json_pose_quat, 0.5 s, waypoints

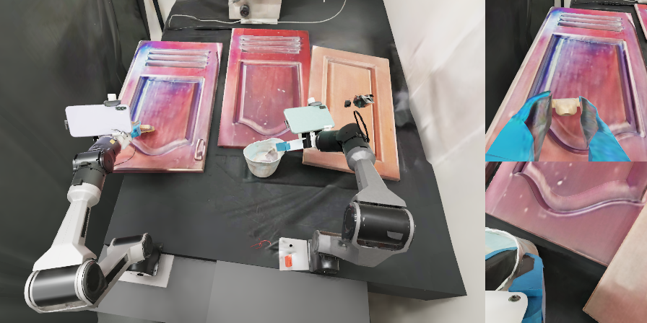R 329 -163 92, 46 42 -78, 34 -90 -28, 7. L 383 324 165, 82 6 -56, 9 -100 1, 24. Camera -160 -35 883, 48 0 -88, -1 -100 -1
{"right": {"position": [0.329, -0.163, 0.092], "rotation": [0.185, -0.936, -0.127, -0.271], "gripper": 0.007}, "left": {"position": [0.383, 0.324, 0.165], "rotation": [0.014, -0.883, -0.041, -0.467], "gripper": 0.024}}

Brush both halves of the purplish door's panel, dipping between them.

{"right": {"rotation": [0.186, -0.936, -0.127, -0.271], "gripper": 0.005}, "left": {"position": [0.355, 0.324, 0.153], "rotation": [0.017, -0.893, -0.044, -0.448], "gripper": 0.000}}
